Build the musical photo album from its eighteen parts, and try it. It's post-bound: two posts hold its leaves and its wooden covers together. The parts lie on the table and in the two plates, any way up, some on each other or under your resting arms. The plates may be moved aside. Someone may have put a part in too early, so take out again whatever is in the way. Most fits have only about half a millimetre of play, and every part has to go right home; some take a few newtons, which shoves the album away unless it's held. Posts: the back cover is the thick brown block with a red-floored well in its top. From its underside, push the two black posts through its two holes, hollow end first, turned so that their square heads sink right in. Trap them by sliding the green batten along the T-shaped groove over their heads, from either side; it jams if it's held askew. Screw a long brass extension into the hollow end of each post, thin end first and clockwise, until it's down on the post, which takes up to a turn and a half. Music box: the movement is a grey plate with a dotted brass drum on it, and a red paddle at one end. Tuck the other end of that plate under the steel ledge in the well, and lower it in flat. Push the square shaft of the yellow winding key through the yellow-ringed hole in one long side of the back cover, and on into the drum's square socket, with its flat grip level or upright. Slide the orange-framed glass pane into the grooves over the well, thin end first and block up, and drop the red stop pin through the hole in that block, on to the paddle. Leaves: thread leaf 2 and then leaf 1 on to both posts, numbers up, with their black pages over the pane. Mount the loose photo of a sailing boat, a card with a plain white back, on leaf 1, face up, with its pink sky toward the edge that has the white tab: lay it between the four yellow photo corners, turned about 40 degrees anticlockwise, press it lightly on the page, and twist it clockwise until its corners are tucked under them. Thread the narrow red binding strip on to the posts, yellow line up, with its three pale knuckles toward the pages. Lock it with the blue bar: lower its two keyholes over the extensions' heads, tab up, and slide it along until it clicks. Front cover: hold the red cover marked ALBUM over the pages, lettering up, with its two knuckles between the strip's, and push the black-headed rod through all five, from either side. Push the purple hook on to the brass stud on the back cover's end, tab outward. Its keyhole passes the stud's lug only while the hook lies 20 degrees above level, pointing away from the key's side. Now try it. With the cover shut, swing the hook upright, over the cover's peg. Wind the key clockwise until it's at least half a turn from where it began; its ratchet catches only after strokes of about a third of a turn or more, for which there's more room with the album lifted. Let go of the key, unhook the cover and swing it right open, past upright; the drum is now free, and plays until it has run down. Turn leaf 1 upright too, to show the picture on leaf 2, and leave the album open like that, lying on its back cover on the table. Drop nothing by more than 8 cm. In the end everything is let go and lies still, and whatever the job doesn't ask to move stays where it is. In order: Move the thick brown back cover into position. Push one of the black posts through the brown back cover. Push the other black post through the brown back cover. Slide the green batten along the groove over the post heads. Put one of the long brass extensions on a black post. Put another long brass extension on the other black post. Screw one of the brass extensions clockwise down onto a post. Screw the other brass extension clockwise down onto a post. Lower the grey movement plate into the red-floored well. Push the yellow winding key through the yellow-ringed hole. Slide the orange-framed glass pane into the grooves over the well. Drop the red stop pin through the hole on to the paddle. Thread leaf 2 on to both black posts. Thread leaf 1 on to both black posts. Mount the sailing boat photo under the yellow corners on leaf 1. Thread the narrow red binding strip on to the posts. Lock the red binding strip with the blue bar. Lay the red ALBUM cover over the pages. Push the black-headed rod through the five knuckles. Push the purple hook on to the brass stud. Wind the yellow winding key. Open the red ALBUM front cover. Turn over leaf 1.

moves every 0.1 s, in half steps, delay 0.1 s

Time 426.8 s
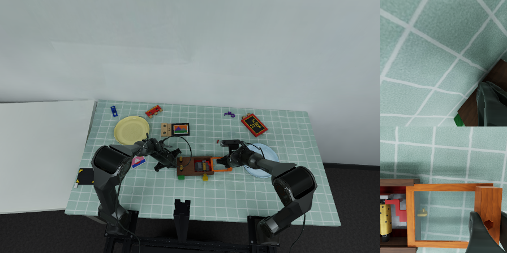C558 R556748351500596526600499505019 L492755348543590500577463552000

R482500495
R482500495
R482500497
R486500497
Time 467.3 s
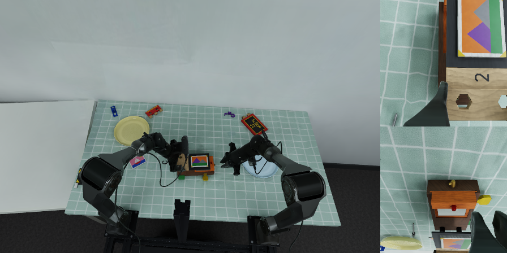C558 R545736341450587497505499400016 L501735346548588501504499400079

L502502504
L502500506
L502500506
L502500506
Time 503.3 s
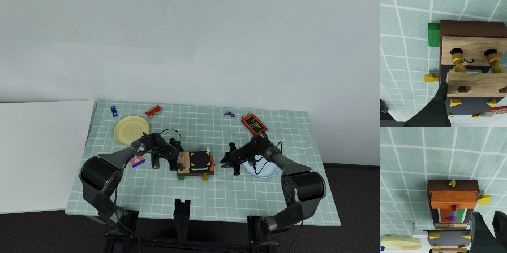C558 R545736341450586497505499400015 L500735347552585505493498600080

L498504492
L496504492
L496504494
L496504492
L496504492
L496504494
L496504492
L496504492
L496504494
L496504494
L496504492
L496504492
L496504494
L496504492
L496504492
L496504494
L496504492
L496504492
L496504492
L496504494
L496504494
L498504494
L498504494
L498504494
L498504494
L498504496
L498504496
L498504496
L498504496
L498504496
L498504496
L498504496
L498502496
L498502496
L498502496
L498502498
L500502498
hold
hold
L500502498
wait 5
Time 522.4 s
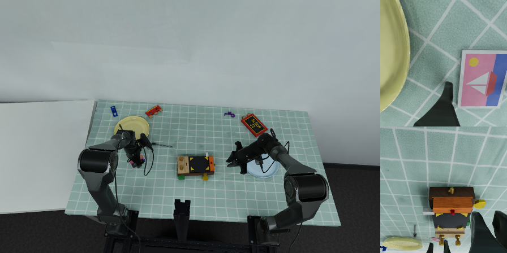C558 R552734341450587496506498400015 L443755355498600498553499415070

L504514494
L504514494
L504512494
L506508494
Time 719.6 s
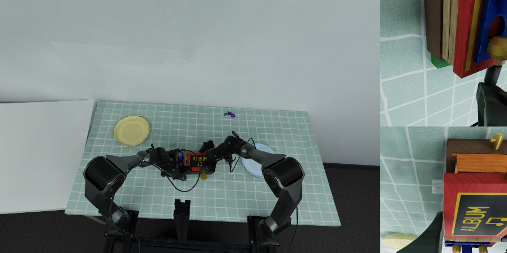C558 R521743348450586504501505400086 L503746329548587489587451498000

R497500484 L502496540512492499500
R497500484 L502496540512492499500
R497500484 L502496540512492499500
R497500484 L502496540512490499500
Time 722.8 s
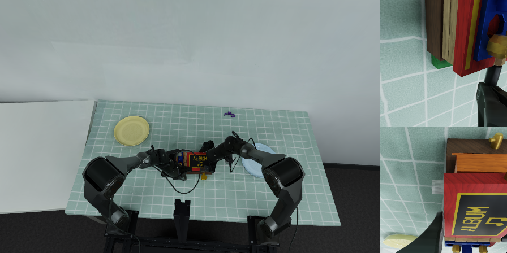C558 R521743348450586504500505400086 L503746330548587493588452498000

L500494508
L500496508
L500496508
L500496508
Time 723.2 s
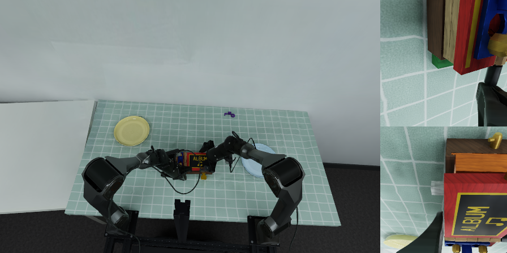C558 R521743348450586504500505400086 L503746330548587494588452500000

L500496508
R498500498500502500514 L500496508
R498500498500502500514 L500496508
R498496500500502502510 L500498504
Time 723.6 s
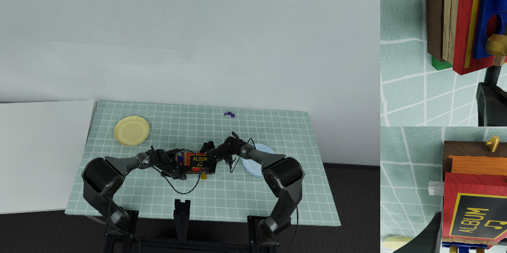C558 R522744347451587503502505400094 L503746331548587496588452499000

R496490506498506504500
R496490504498508504500 L502498496
R496490506498508504500 L502498496
R496490506498508504500 L502498496
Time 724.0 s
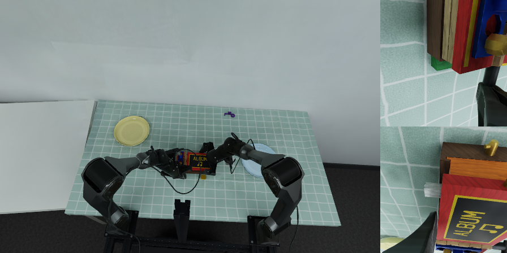C558 R522745347451587503504506400099 L503746331548588497588452500000

R496490506498508504500 L502498496
R496490506496510504500 L502498496
R496490506496510504500 L502498496
R496488506496510504500 L502498496
R496488506496510504500
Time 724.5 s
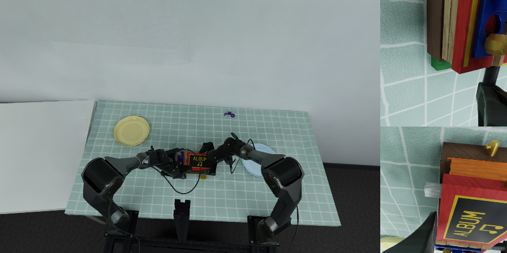C558 R522745347452587503504506400099 L503745331548588497588452499000

R496488506496510504500
R496488506496510504500
R496488506496510504500
R496490506496510504500
R496490506498508504500
R496490506498508504500
R496490506498508504500
R496490506496510504500
R496490506496510504500
R496490506496508504500 L500502500
R496490506498508504500 L500502502
R496490506498508504500 L498502504
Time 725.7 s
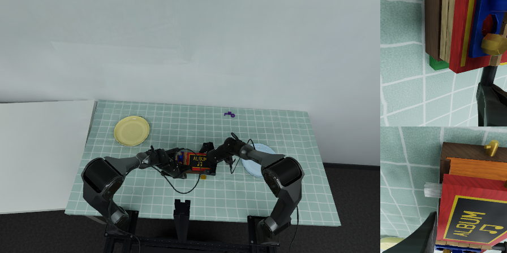C558 R522745347452587503504506400099 L503745331548587496587452499000

R496490506496510504500 L499502508
R496490506496510504500 L499502508
R496490506498508504500 L499504510
R496490506498508504500 L499504512
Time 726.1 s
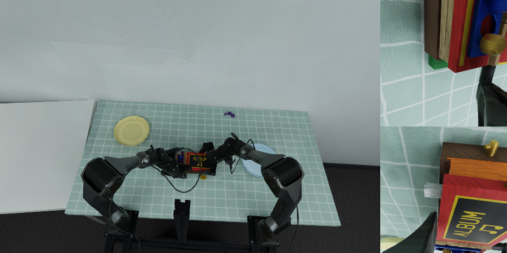C558 R522745347452587503504506400099 L503744331549587495587451500000

R496490506498508504500 L499506512
R496490506496508504500 L499506512
R496490506496508504500 L499506512
R496490506498510504500 L499506512
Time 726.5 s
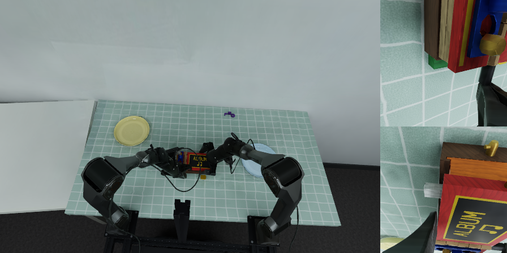C558 R522745347452587503504506400099 L503744331549587494587451500000

R496490506498510504500 L499506512
R496490506496508504500 L499506512
R496490506496508504500 L499504510
R496490506498508504500 L499504510
R496490506498508504500 L499504510
R496490506498508504500 L499504510
R496490506498508504500 L499504510
R496490506498508504500 L499504510
R496490506498508504500 L499504510
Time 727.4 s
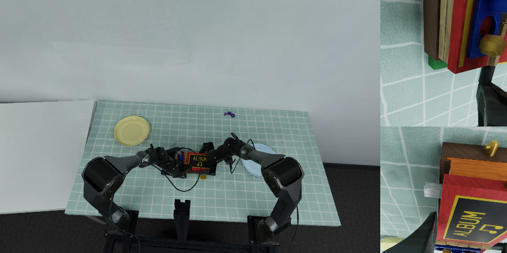C558 R522745347451587503503505400099 L503745332549587494587451499000

R498490504498506502500 L499504510
R498492504 L501504510
R498492504 L500504508
R498492504 L499504508
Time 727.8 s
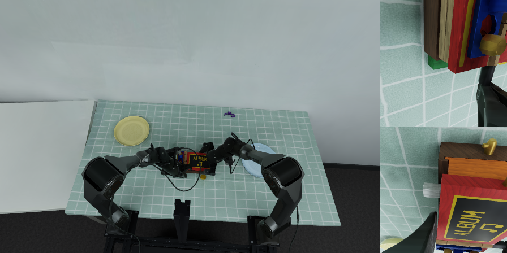C558 R522745347451587503501504400100 L503745332549587494587451499000

R498492504 L499502508
R498492504 L499504508
R498492504 L499504508
R498492504 L498504506
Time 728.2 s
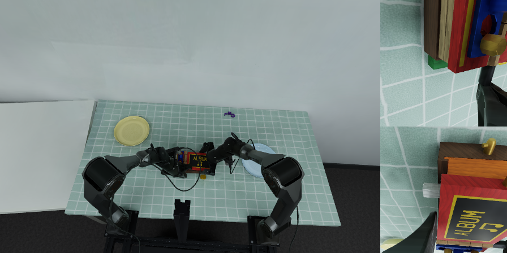C558 R522744347451587503500503400100 L503745332549587494587451499000

R498494504 L498502506
R498494502 L498502506
R498494502 L498504506
R498494502 L498502506
R500494502 L498502506
R498494502 L500502506
R498494502 L498502506
R500494502 L498502506
R498494502 L498504506
R510476505 L500492492
R520458507 L499480478
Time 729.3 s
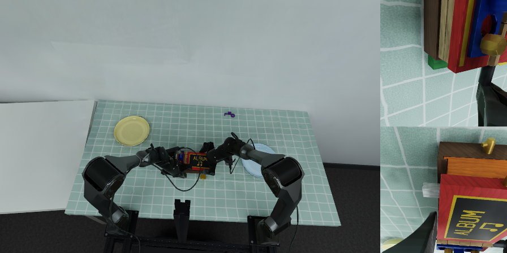C558 R522744347451587503499503400100 L503745332549587494587451499000

R529444516506496500500 L499458476504504500514
R532440528512494499500 L500440472504510500506
R531446554522488495494 L500446474506526504500
R529454578534484492494 L500460472506540508500
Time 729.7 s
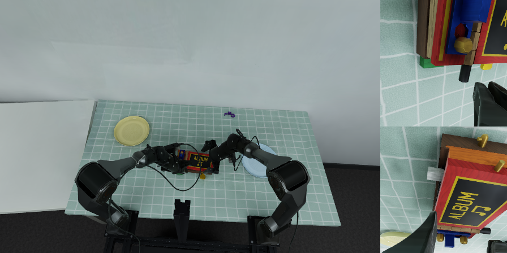C558 R525737346451587500506503400098 L504737336550587503587450496005

R528460598541478487491 L498478470509550511506
R529466604545476485494 L498486472511554511506
R531474608545474481492 L495494476511556513506
R535478606543474479494 L493500480511554513500
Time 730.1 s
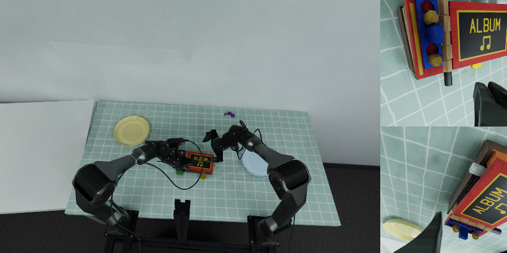C558 R528731358456589509521520404087 L505731338548588503584454472008

R539480608543474477491 L491506481509554515505
R543482608543476475494 L487510481509554517500
R545484607542476473492 L485512483509554517505
R547484607540476473494 L483512483509554519500
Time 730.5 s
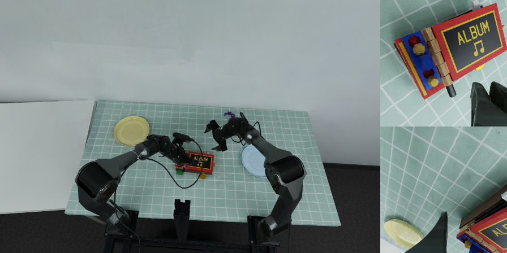C558 R532730371465592519540533414076 L506729342545589503576464445013

R549486607540474471491 L481514485507552520505
R551488609540474471494 L481516483507552520500
R553492607538474470491 L479518485505552522506
R555492609538476468493 L477520485505554522505
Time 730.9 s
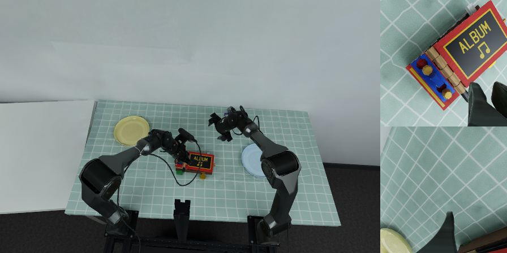C558 R540730386477593529562537430063 L504728347539592503559478422021

R555494609538474468491 L475520486503552522506
R557496609538474468494 L473522486503552524500
R557500607536472466491 L473524486503552524505
R557504605536472466494 L471526488501552524500
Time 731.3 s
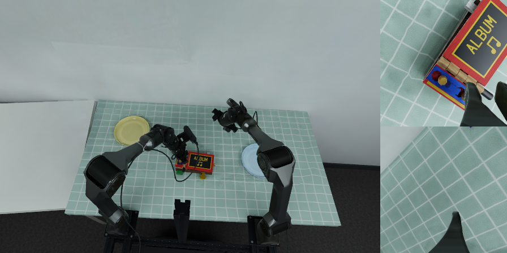C558 R547732397487592536576533444053 L503729351533594504541490409027

R556508601534472464491 L469526488499552524506
R556510597532470464494 L469528488500552526500
R552512591528472466491 L471526482498544524500
R547512581524474470494 L473524478493536520500
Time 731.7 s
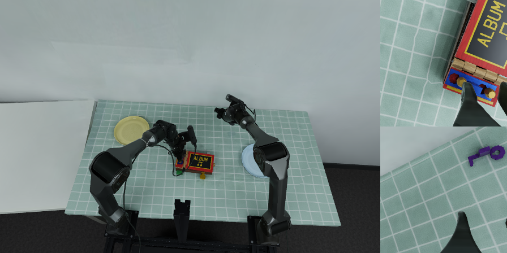C558 R555737408499590544590520461042 L500731356525597505517501401033

R538506570523478477500 L476520471491526517500
R532502560521480481500 L480520469489520515500
R526498557519482485500 L482518467489516513500
R521496553519486489500 L482518467487514513500
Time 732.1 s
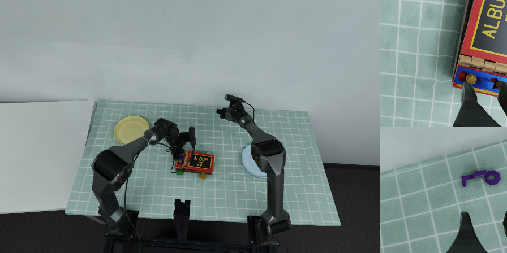C558 R560742415506587548596508473038 L499732358521598505504504400033

R517490545518490493500 L484516465487510513500
R515490541516492495494 L484516465487508511500
R514488539516492495494 L486516463487508511500
R512488539516490495500 L486516463487508511500
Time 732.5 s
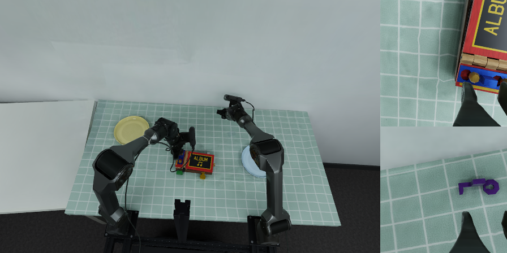C558 R562744417509586550598503478034 L498733358520598505501505400033

R514488539516492497500 L486516463487508511500
R512488539516492497500 L486514463487508511500
R510486537516494499500 L486514463487508511500
R510484535516494499500 L486514463485508511500
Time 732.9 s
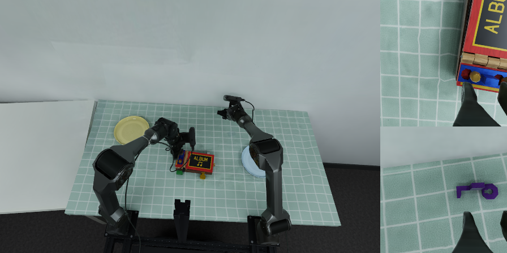C558 R563746419510586550598499481032 L498733358519598505499506400033

R508482534514494501500 L486514463485506511500
R508482532514496501500 L488514463485506509500
R508482532514496501500 L488514461487504509500
R506480530514498503500 L488514461487504509500
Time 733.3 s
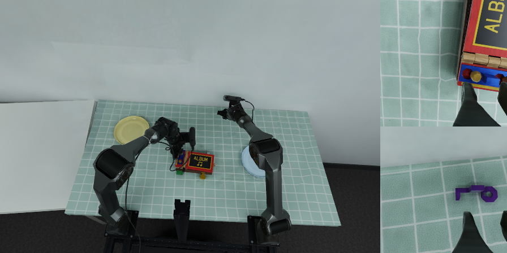C558 R564746419511585551599498483032 L498733359519598505497506400033

R506480530514498503500 L488514461485504509500
R506480530514498503500 L485516459485504509500
R504480530514498505500 L487514459485504509500
R504480530514498505500 L488514461485504509500
R504480530514498505500 L487514459485504509500
R506480528514498505500 L488514461485504509500
R506480528514498503500 L488514461485504509500
R506480528512498503500 L488514461485504509500
R506482528512498503500 L488514461487504509500
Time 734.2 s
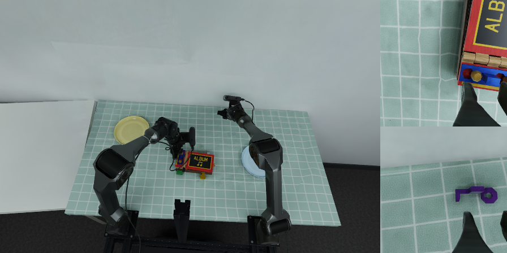C558 R564746420511585552599497484032 L498733359519598505497506400033

R506482528512498505500 L488514461487504509500
R506482526512498505500 L490514465487502509500
R506482526512500505500 L490512467489502509500
R504482526512500505500 L490512467488502507500
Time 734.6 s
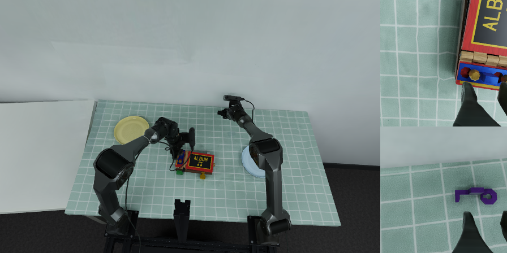C558 R564746420511585552599497484032 L497733358518598504497505400033

R504482526512500505500 L490512469488502507500
R504482526512500505500 L490512469488502507500
R504482526512500505500 L490512469488504507500
R503482524512498505500 L490512469488502507500
R504482526512498505500 L490512469488502507500
R504482526512500505500 L492512468488502507500
R504482526512500505500 L492512468488502507500
R504482526512500505500 L490512469488502507500
R504482526512500505500 L492512468488502507500
R504482526512500505500 L492512468488502507500
R504482526512500505500 L492512468488502507500
R503482524512500505500 L492512468488502507500
R504482526512498505500 L492512468488502507500
R504482526512500505500 L494510470490502505500
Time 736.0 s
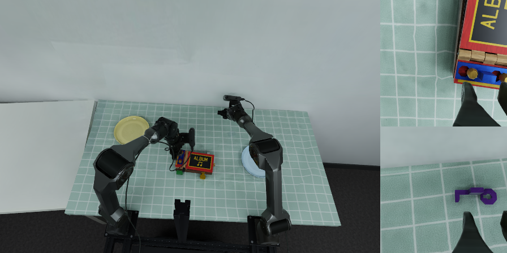C558 R564746420511585552599497484032 L497733357517599502496503400033

R504482526512500505500 L497508478494502504500
R503482524512500505500 L499504488
R503482524512498505500 L500502494
R504482526512498505500 L500502494
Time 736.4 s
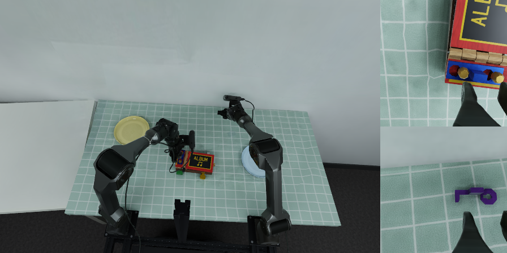C558 R564746420511585552599497484032 L496734355515599499495500400033

R504482526512500505500 L498502494
R504482526512500505500 L498502494
R504482526512500505500 L498502496
R503482524512500505500 L500500496
R504482526512500505500 L498500496
R504482526512500505500 L498500496
R504482526512498505500 L498500496
R504482526512498505500 L500500496
R504482526512500505500 L500500496
R504482526512500505500
R503482524512500505500
R504482526512500505500
R504482526512500505500
R503482524512500505500
R503482524512500505500
R504482526512500505500
R504482526512498505500
R503482524512498505500
R503482524512500505500
R504482526512500505500
R504482526512500505500
R503482524512498505500
R504482526512498505500
R504482526512500505500
R504482526512500505500
R503482524512500505500
R504482526512500505500
R504482526512498505500
R504482526512498505500
R504482526512500505500
R504482526512500505500
R504482526512500505500
R503482524512500505500
R503482524512500505500
R504482526512500505500
R504482526512500505500
R504482526512500505500
R503482524512500505500
R504482526512500505500
R503484522510500503500
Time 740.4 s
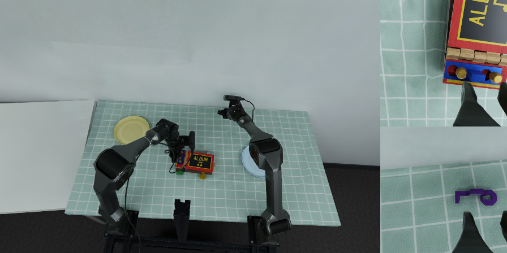C558 R564746420511585552599498484032 L496735354515599499495499400033

R503484520510500503500
R503486518510500503500
R503486518510498503500
R503486518508498503500
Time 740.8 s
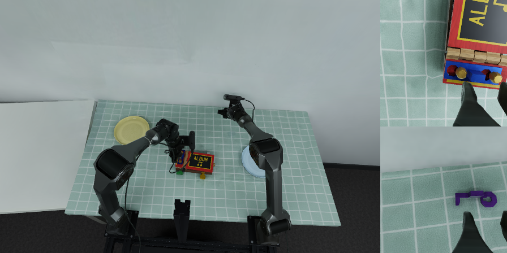C558 R564745421510584553599498484032 L496735354515599499495499400033

R505488516508498503500
R505488516508500503500
R503488516508500503500
R503488516508500503500
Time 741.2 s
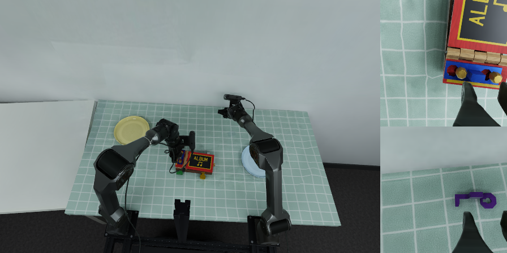C558 R564745421510584554599498484032 L496735354515599499495500400033

R503488516508498503500
R503488516508498503500
R503488516508500503500
R501488516508500503500
R501488514508500503500
R501488514508498503500
R503488516508498501500
R501488514508498501500
R501488514508498503500
R501488514508498503500
R501488514508498501500
R503490514508498501500
R503488514508498501500
R503488514506498502500
R501490514506498502500
R503490514508498503500
R503490514508500503500
R503490514506500504500
R503490514506500502500
R503490514506498502500
R503490514506500504500
R503490512506500502500
R503490512506500502500
R503504522506498504500 L518504497500504504523
R506520530506496504500 L536510494503506510523
R506524534506496504500 L550512493503508514532
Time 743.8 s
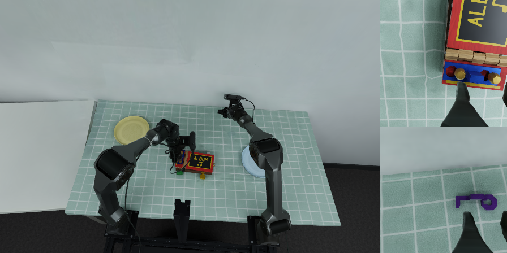C558 R564746422510584554599498484032 L497735353514599499494500400050

R506518534508498503500 L550514495503508516522
R504508532510498503500 L542512497503508514511
R502500530510498503500 L534512500503506512514
R504496528510498503500 L528510502502504508513
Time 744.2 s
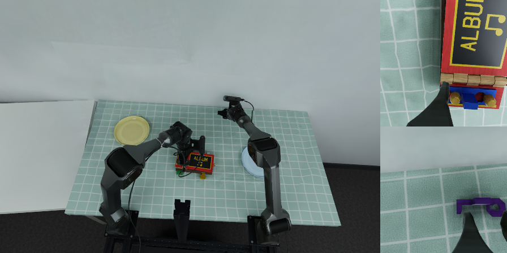C558 R565751424510584553599498485032 L505736351506600500489501401080

R504494528510498503500 L524508502502502506506
R503492524510498503500 L518506503
R503492524508498503500 L518506503502502504507
R503492524508498503500 L518506503502502506507
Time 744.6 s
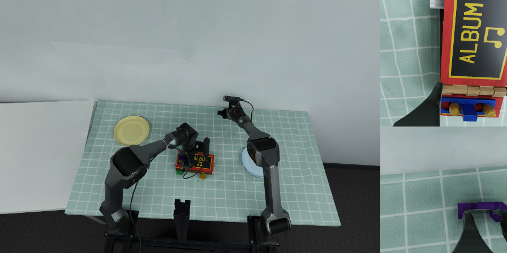C558 R565753425509584553599498485032 L508737351503600501487501401090

R503492522508500503500 L514506503
R505492520508500503500 L512506503
R503492518508500503500 L512504503500502502500
R503490518508500503500 L512504503500502502505
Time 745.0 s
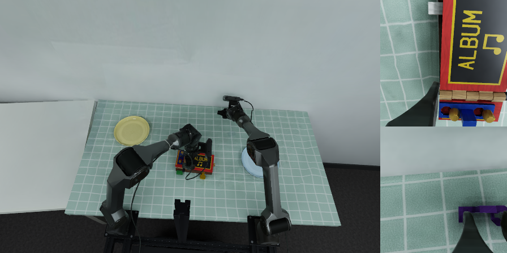C558 R565753426509584554599498486032 L509738350500600502486502401095

R503488518508500503500 L510504503500502502505
R503488518508500503500 L508504505
R503488518508500503500 L506504506
R503488518508500503500 L506504506
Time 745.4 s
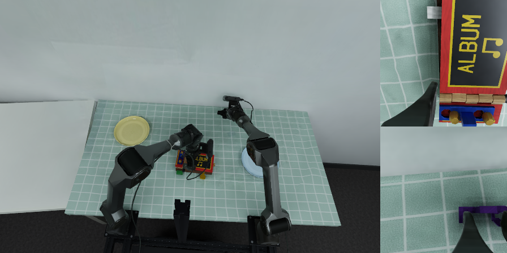C558 R565754426509584554599498486032 L510738350500600502485501401099

R503488518508500503500 L504502504
R503488518508500503500 L504502504
R505488516508500503500 L504502504
R505488516508500503500 L504502504
R503488516508500503500 L504502504
R503488516508500503500 L504502504
R505488516508500503500 L502502504
R505488516508500503500
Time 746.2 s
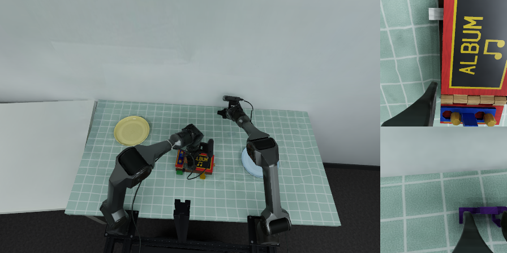C558 R565754426509584554599498486032 L511738351499600502485502401099

R503488516508500503500
R503488516508500503500
R503488516508500503500
R503486516508500503500
R503486516508500503500
R503488514506500504500
R503488514506500504500
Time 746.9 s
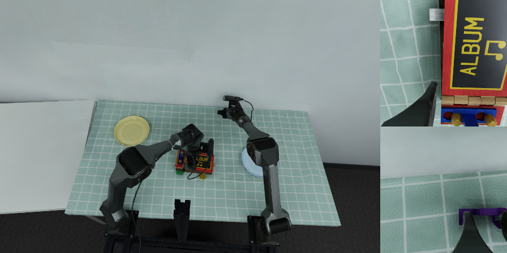C558 R565753427509583554599499486032 L511738351499600502485502401099

R503488514506500502500
R503490512506500502500
R503492510506500504500
R503492510
R503492510
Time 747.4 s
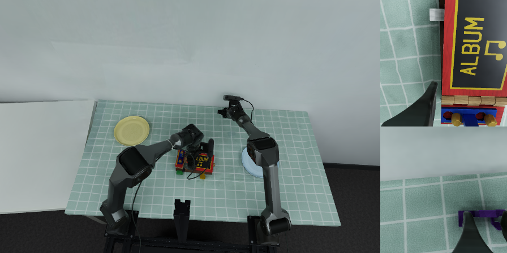C558 R565753427509583555599499486032 L511738351499600502485502401099

R502494508
R502494508
R502494508
R502494508
R502494508
R502494506
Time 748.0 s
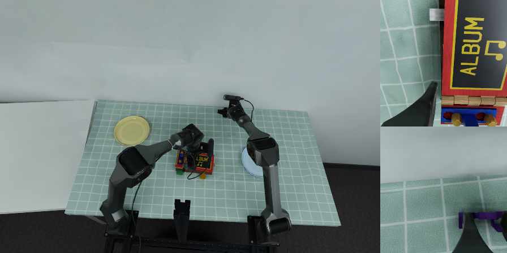C558 R565753428508583556599500486032 L511738351499600502485502401099

R502496504
R500496504
R500496504
R500496504
R502496504
R502496504
R502496504
